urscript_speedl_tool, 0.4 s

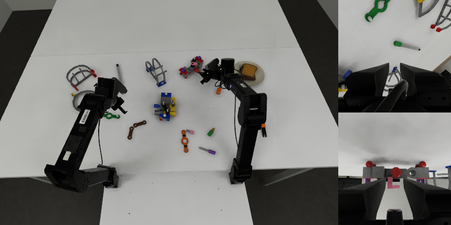R 171 857 742, -59 49 64, -73 1 -69, 31. L -267 738 495, -7 77 63, -67 -50 54, 21. Camera 908, -2 87 49, 100 2 0

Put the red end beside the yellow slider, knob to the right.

speedl(in_tool([0.000, -0.001, -0.001, 0.00, 0.00, 0.00]), a=5) # right
rq_move(169) # right
speedl(in_tool([0.056, 0.008, -0.027, 0.12, -0.05, -0.69]), a=5) # left
rq_move(194) # left
